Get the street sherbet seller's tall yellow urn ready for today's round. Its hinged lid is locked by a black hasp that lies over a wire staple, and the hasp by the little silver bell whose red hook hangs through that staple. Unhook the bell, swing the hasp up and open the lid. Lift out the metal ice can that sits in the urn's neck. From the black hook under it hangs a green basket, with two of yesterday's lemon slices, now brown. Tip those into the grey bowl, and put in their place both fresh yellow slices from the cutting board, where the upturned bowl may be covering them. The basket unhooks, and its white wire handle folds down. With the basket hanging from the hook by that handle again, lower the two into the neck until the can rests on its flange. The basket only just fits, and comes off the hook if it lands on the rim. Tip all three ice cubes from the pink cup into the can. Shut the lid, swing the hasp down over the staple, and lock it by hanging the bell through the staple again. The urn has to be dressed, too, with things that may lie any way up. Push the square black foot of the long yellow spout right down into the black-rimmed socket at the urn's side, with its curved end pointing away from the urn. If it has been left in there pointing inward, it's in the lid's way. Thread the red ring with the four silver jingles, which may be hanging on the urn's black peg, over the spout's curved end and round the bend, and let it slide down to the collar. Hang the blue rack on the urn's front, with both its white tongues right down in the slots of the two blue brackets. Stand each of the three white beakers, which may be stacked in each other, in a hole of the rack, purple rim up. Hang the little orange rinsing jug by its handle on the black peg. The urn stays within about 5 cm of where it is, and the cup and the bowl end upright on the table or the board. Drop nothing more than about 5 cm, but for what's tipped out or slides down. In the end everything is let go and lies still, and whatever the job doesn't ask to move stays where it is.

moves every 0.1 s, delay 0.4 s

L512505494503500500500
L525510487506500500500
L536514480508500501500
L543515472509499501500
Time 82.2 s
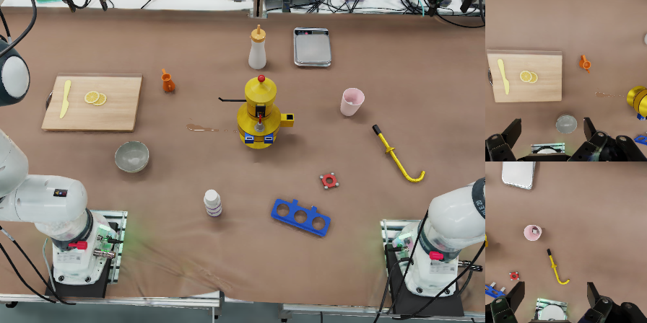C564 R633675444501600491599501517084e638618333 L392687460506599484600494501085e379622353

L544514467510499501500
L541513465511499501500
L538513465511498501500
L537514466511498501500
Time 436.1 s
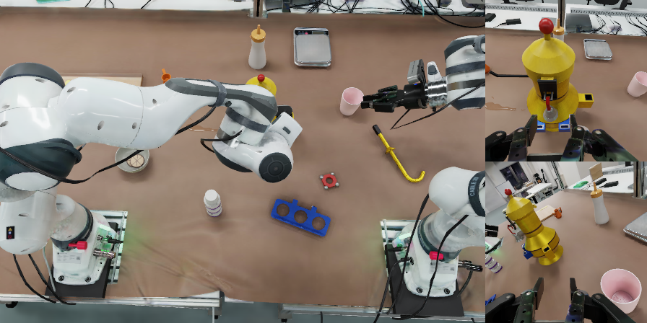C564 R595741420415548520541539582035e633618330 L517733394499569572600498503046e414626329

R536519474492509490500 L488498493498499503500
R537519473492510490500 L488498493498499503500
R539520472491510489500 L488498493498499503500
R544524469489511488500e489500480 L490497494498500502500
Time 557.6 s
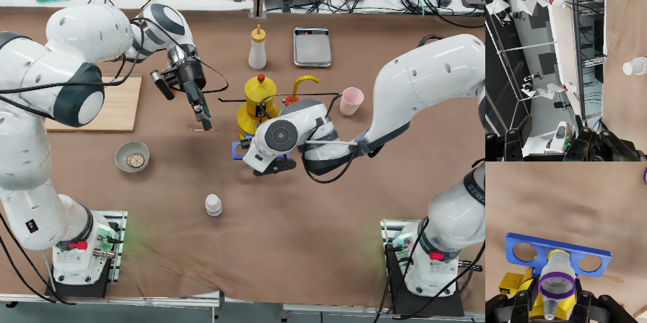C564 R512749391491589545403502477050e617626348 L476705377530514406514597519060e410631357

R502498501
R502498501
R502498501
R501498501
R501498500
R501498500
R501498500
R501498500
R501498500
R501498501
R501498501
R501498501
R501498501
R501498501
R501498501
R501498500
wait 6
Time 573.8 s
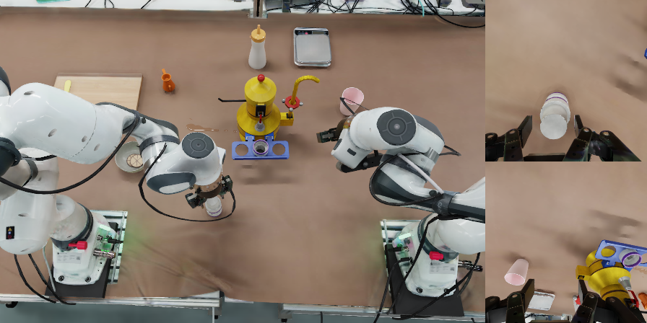C564 R563725383491588546403501477062e655628280 L476766346500600500588500547060e394618327

L499501500500500500460
L499501500500500500463
L499501500500500500463
L499501500500500500463
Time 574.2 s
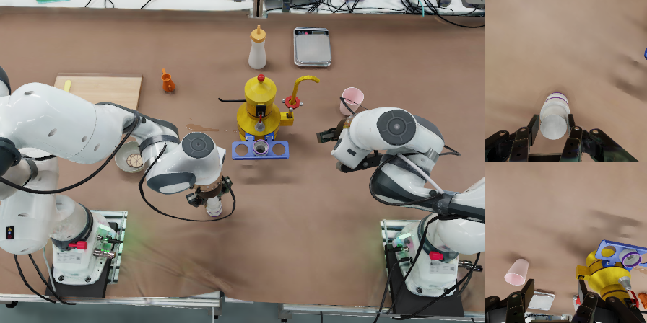C564 R563725383491588546403501477062e655628280 L476766346500600500588500547039e394618327

hold
hold
hold
hold
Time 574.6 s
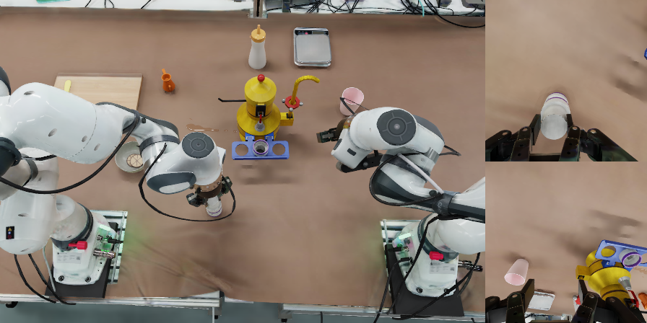C564 R563725383491588546403501477062e655628280 L476766346500600500588500547037e394618327

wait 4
R490491494501501505500 L499497500
R479483488503502511500 L499493500
R474478484503503513500 L499491500
R469473478504503516500 L499488500
R468469476504503518500 L499484500
R470470477504503517500 L499482500
R471470477504504517500 L499478500
R471470477504504518500 L499475500
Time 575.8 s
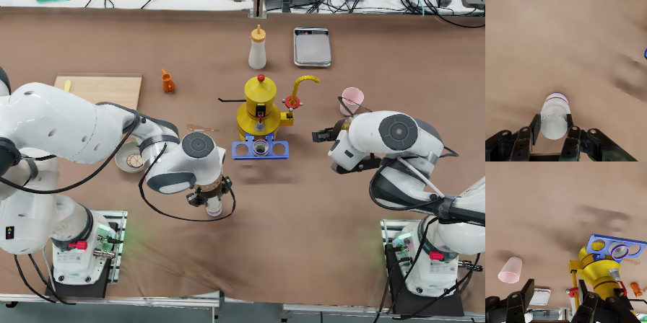C564 R558722382484586549402494479062e656629279 L476766346500600500588500547037e394618327

R473472479503504517500 L498475500
R472471479503504517500 L498472500
R471470478503504518500 L497470500
R472471480503504517500 L497470501
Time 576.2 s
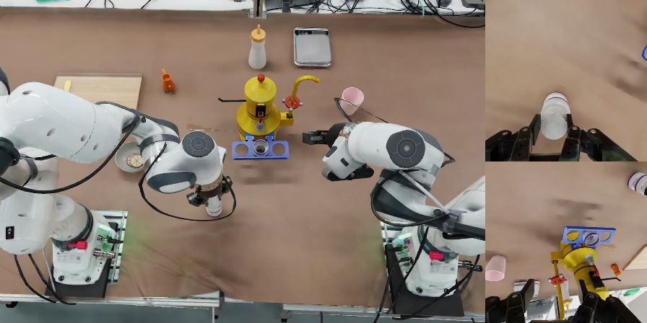C564 R548714376472579554404478482062e659632275 L477765346500600500588500547037e393618327

R467466479505505519500 L496460502
R462461479506506521500 L496451503500499500490
R457456478506507523506e482522467 L496442506494498496490
R455453478507507524506e477527463 L496436510489497492490
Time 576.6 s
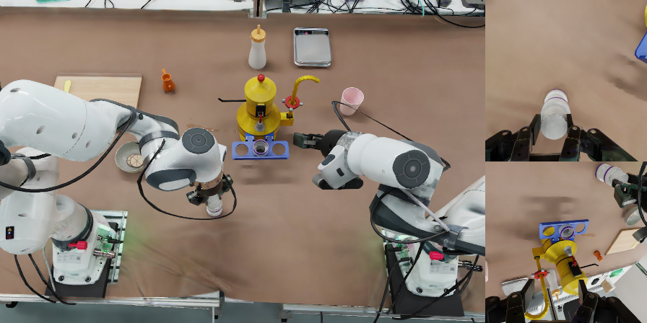C564 R538707370461571559409463484062e660635271 L477761346500600499588500547037e389618327

R455452478507507525507 L495437511483497488490
R455451478507508525500 L493439509480497486490
R455450478507508525500 L494442506479497486490
R455449477508508526500 L495443504478498486490
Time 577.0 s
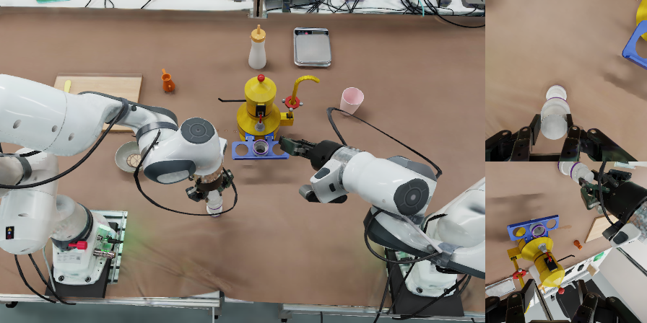C564 R527698362450558564418445485065e657640264 L478752346502600495588501547037e382617327

R454447477508508526500 L497443502478498486490
R454447476509508527500 L499443502477498485490
R454446476509508527500 L500443501477498485490e473505502
R454446475510508527500 L500443501477498485490e477505502
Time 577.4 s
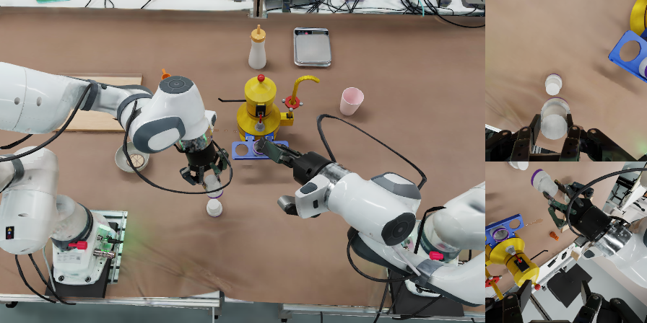C564 R513687355441541570432428485069e649649254 L478737351515596476586500551037e369617329

R467457482508506520500 L500443502478498486490
R481470490506505513500 L498443505478498486490
R493480496503504507500 L497442506478498485490
R499485497501502505500 L497442506478498485490
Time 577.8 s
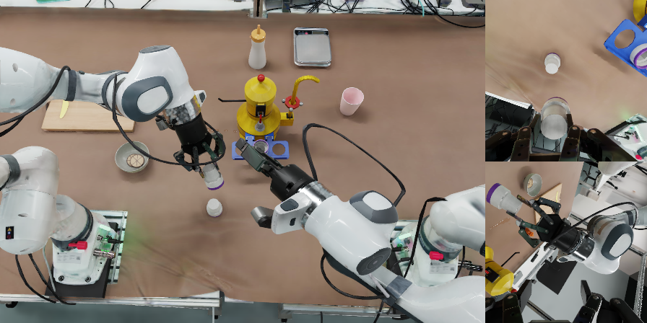C564 R499675348438522576451414484069e638664244 L478724353529584455584500554037e362618332

R500488497499501503500 L497442506478498485490
R500488497499501503500 L498442505478499485490
R500488497499501503500 L499443504478499485490
R500488497499501503500 L499444504478499486490
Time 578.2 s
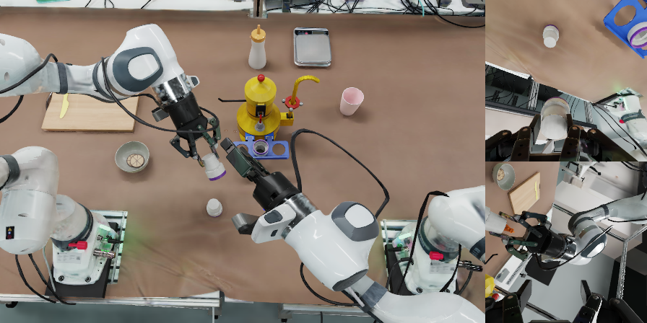C564 R492669345439509579460411479069e630677239 L479711355541567438582502557037e360619334

R500488497499501503500 L500446505478500486490e509499506
R500488497499501503500 L500448506478500487490e514498505
R500489497 L500453507480500488490
R500491498 L500460507483500490490
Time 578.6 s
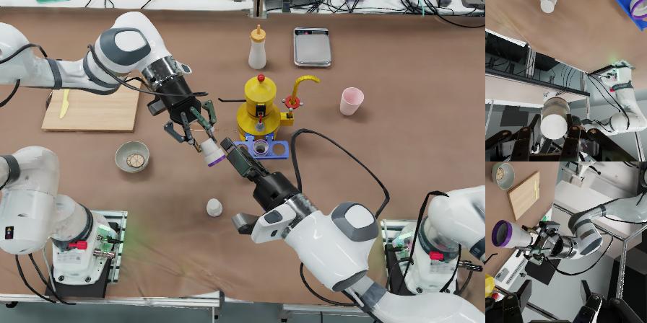C564 R493669345440509579460411479069e630677239 L479696358552544427580503560037e358619337

R501494499 L500466505486501491490
R501497500 L499475502490502494490
L498477500492503495490
L498478499493503495490
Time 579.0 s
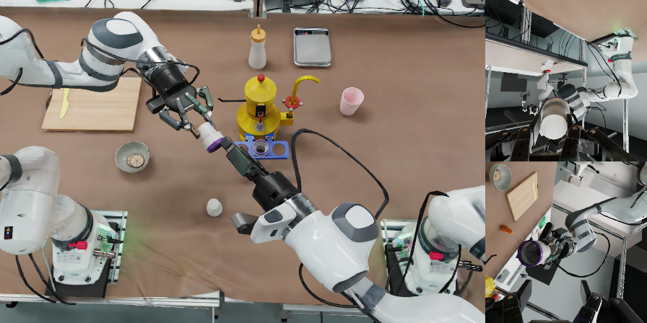C564 R492667345440509579462410481069e630677239 L479682360560518422579506561037e360619339

L498478499493503495490
L498479499493502496490
L497481499494502496490
L497481499494502496490
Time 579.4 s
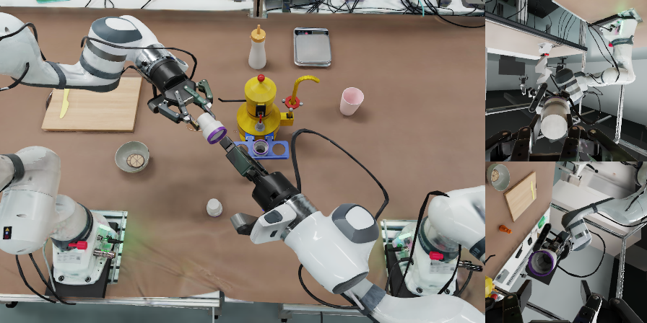C564 R492667344440508579462409481069e630677239 L480676362562505421578508562037e362619340

Re501496501 L496481498494503496490
Re501495501 L496483498495503497490
L496487497496503498490
L497490496498503499490
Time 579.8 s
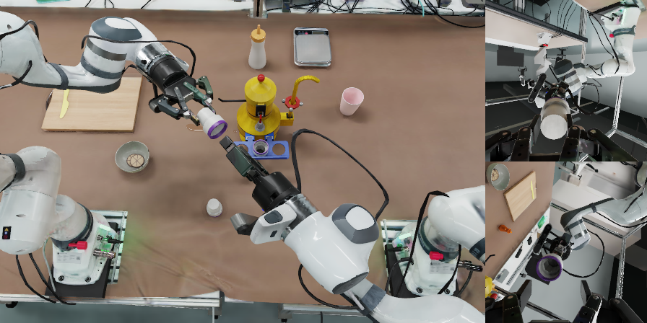C564 R492666344440508579462409481069e630678239 L480672363562498422578508562037e363619341

R500502501 L497491496498504499490
R500503501 L497491495499504499490e505499498
R500503501 L497491495499504499490
R500502501 L497491496499503499490
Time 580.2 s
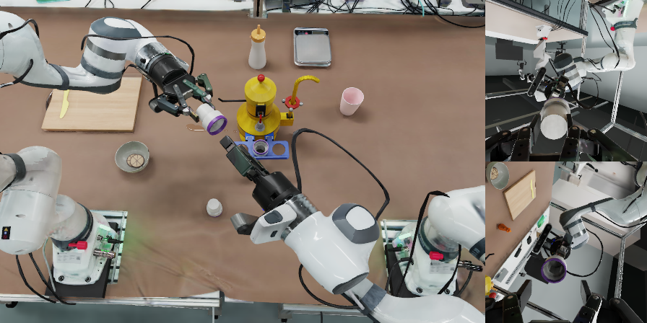C564 R492666344440508580462410480069e630678239 L480670364563494422578509562037e364619341

R500502501 L497491496499503500490
R500502501 L496491496499503500490
R500502501 L496491496499503500490
R500502501 L496491496499503500490
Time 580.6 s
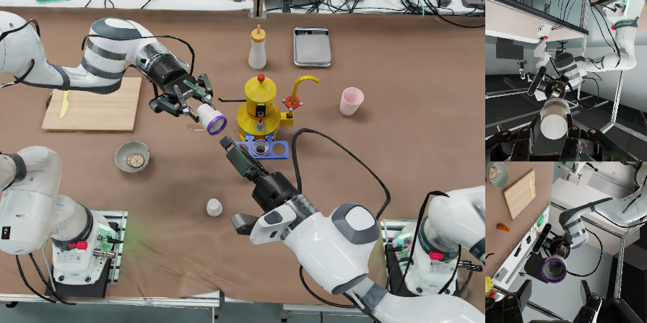C564 R492666344440507580462410480069e630678239 L480670363563493422578509562037e364619341

R500502501 L496491496499503500490
R500503501 L497492497499503500490
R500503501 L497494498
R500503501 L498497499
R500503501
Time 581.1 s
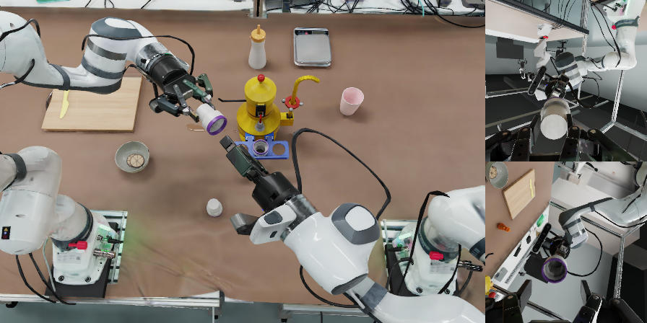C564 R492666344440507580462410480069e630678239 L480669363562492422578509561037e364619341

R500503501
R500503500
R499502500
R499502499
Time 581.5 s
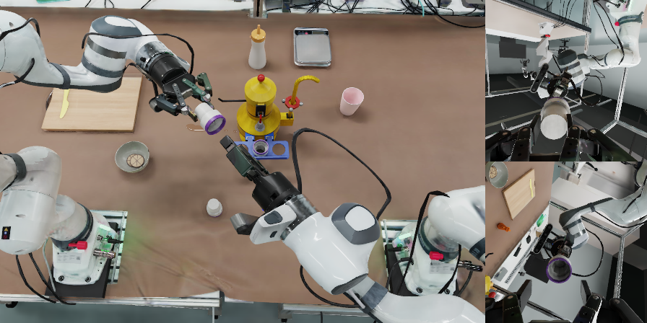C564 R493666344440507580462410480069e630678239 L479668362561491421579508560037e365619341

R499502499
R499502499
R499502499
R499502499
R499502499
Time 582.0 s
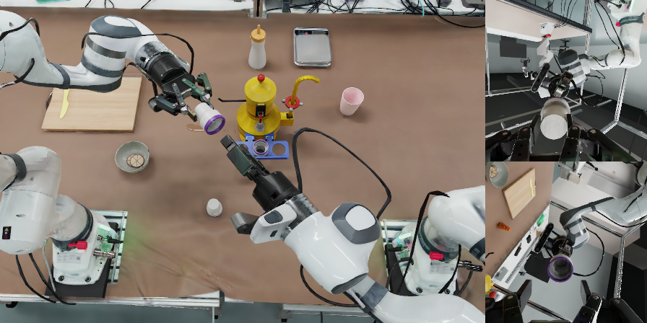C564 R493666345441507580462410480069e630678239 L479668362560491421580509560037e365619341

R499502499
R490501508498499500500
R483501516497500500500
R478500521
R475499522
R474500518
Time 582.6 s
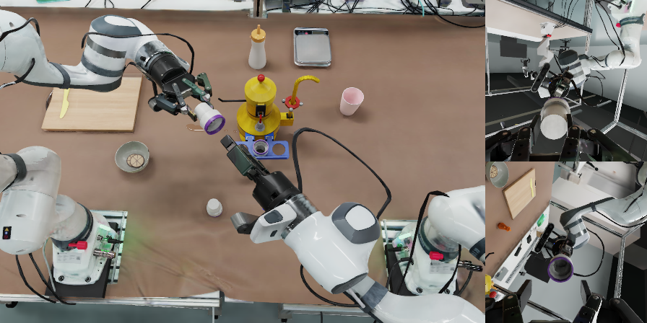C564 R493666345441507580462410480069e629677239 L479668362560492421580510560037e365619341

R475501514
R479501508
R482501505
R483501504
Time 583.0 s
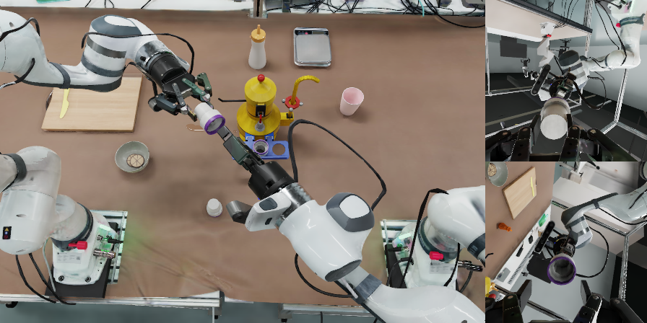C564 R490666351441509580462409483069e625674241 L479668362560492421580510560037e365619341

R484501503
R484502504
R484501505
R486501504
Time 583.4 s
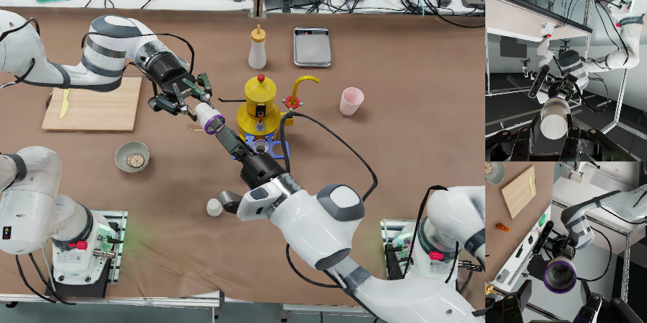C564 R487666355441509580462409483069e619672243 L479668362560492421580510560037e365619341

R487501502
R489501500
R489501498
R490500498
